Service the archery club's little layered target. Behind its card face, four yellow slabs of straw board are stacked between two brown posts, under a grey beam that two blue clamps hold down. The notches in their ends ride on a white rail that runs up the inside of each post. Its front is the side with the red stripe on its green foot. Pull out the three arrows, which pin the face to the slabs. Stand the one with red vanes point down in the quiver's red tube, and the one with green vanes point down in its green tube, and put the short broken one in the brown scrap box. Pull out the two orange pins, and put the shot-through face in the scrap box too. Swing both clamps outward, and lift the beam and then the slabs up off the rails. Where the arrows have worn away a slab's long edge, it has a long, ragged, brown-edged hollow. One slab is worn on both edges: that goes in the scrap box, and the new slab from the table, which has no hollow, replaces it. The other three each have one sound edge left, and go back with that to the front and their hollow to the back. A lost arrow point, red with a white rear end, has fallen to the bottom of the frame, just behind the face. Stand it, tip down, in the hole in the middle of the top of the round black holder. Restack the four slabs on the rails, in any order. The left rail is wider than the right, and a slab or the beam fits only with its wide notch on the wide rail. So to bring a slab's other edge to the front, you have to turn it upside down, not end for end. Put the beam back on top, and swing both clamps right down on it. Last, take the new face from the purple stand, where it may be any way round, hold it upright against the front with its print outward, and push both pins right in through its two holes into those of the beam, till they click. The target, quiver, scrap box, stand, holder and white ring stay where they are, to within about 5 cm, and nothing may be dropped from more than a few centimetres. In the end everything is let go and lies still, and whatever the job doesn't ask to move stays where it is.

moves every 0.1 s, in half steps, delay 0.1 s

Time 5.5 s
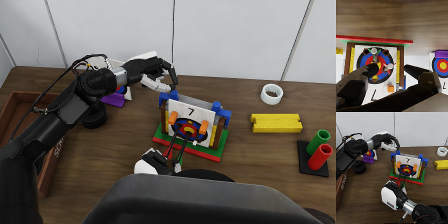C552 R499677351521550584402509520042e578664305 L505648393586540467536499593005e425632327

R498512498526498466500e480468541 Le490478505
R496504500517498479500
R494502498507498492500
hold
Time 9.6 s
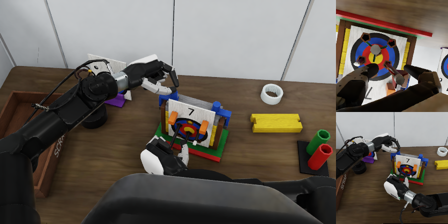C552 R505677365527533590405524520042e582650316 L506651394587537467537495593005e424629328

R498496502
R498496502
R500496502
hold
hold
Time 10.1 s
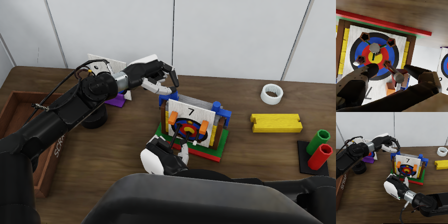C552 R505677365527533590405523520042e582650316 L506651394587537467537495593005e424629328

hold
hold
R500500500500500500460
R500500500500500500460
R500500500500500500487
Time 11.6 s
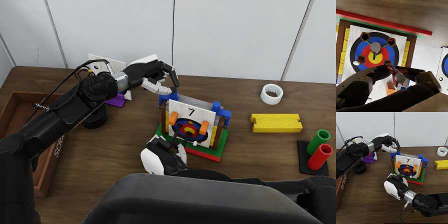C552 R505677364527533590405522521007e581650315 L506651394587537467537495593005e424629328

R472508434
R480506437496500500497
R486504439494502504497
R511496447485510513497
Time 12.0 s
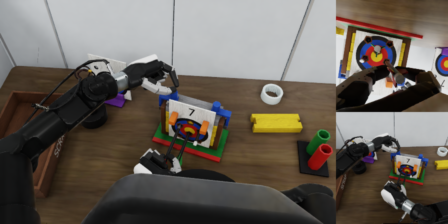C552 R501677354528535590405522521007e578655313 L506651394587537467537495593005e424629328

R531492454475514520497
R546494465471520524497
R559500476471524524497
R574506492467528524497
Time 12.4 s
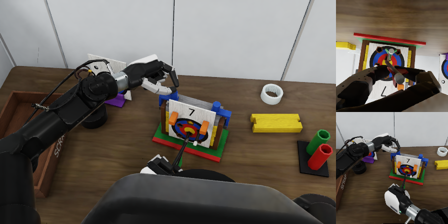C552 R506676345530552580405514527007e581658309 L506651394587537467537495593005e424629328

R588504503463532524497
R606490526465538524497e566492466
R613478543470538526497e574480469
R617466553474538528497
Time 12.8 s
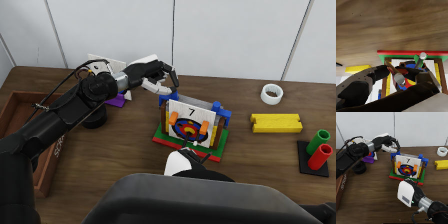C552 R521677346533576556410508543007e592657304 L506651394587537467537495593005e424629328

R618456555478538527497
R617446553484536529497
R617440553486534529497
R619438545486534531497
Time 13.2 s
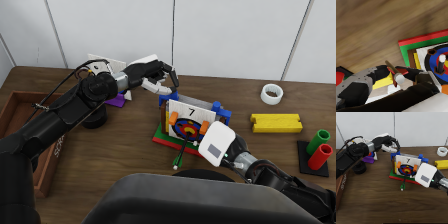C552 R541670353526591533421500561007e606649299 L506651394587537467537495593005e424629328

R621436541488534531497
R620434533490534531497
R622434527490534531497e553464447
R623436519490534533497e547472441
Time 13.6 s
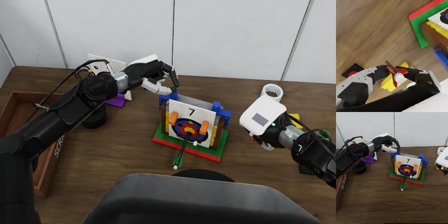C552 R561659359509598518435492576007e619638291 L506651394587537467537495593005e424629328

R623440513490532535497
R625446504490530535497
R626448500490532535497
R618460493490530533497
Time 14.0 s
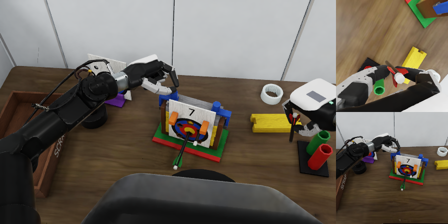C552 R581647360486598510454484588007e627632281 L506651394587537467537495593005e424629328

R612468489492528531497
R607484483492526531497
R607496479490528529497
R571506486493518516497
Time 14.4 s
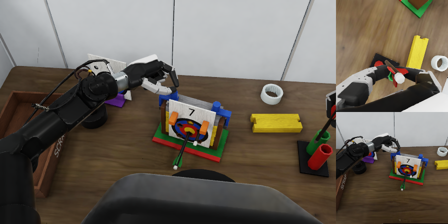C552 R600641358465593509474481595007e632628271 L506651394587537467537495593005e424629328

R534508492496508504497
R504506496
R498504498
R498502498
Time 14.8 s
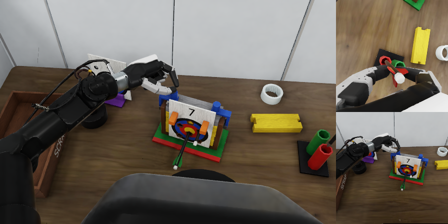C552 R607641357461592509482482597007e633627267 L506651394587537467537495593005e424629328

hold
hold
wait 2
R500514498
R500528498
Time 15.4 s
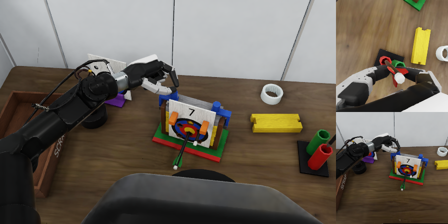C552 R607641357461592509481482597007e633627267 L506651394587537467537495593005e424629328

R498536500
R498540500
R500546498
R500554496502500500497
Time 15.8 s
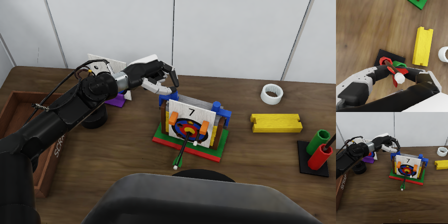C552 R606646357461592509481482596007e633630266 L506651394587537467537495593005e424629328

R500562496504500500497
R498560494
R500552494500500500497
R500532496
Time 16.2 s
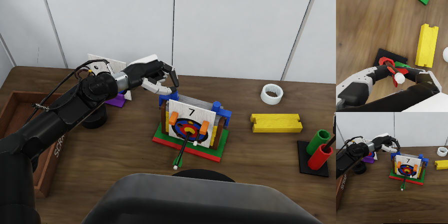C552 R606656356461591512480479596007e631636263 L506651394587537467537495593005e424629328

R500526498502500498497
R500524498
R498526496
R500524498
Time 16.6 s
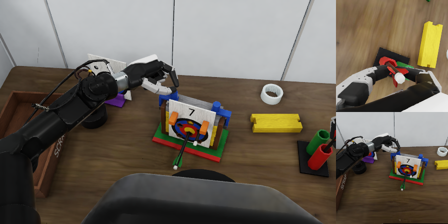C552 R606661356462592513480478596007e630638262 L506651394587537467537495593005e424629328

R500522500
R500520500502502500497
R500520498
R500518498
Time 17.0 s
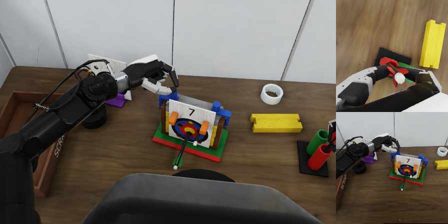C552 R606664356462592513480478596007e629640261 L506651394587537467537495593005e424629328

R500510500
R500504500
hold
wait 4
R500500500500500500537
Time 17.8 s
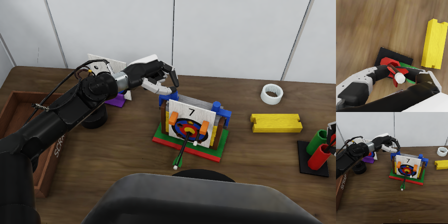C552 R606666355462592514481478596007e629641260 L506651394587537467537495593005e424629328

R500500500500500500537
R500500500500500500524
R500500500500500500506
hold
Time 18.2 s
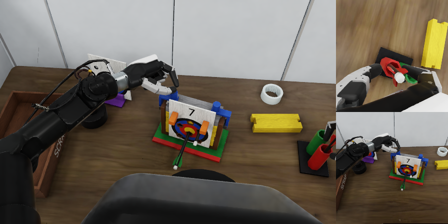C552 R606666355462592514481478596032e629641260 L506651394587537467537495593005e424629328

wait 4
R500464498
R500426496
R498406496504498496500
R498400500507496492500
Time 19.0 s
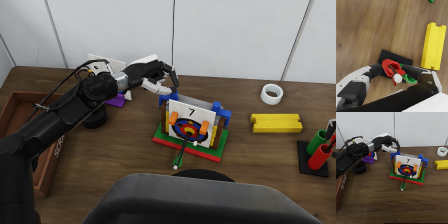C552 R606660354462591513480479596033e630638260 L506651394587537467537495593005e424629328

R474438500511488483500
R456468501514482473500
R432500502516478471500
R418520503516474473500
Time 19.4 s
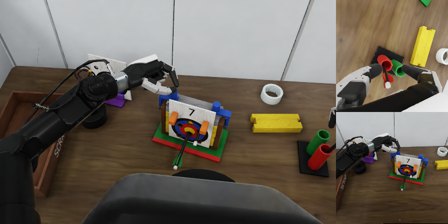C552 R601650354474595517470475592033e632633262 L506651394587537467537495593005e424629328

R402538502517472475500
R392548501519470475500
R383556495519468477500
R381558491517468477500
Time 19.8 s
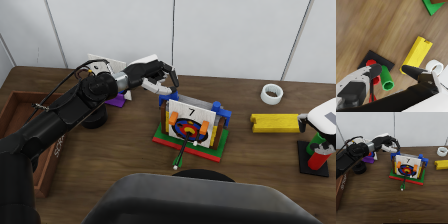C552 R588656356489596525453472584033e629639265 L506651394587537467537495593005e424629328

R383560487515468477500
R383562485515470479500
R383558483517470479500
R383558479515472481500
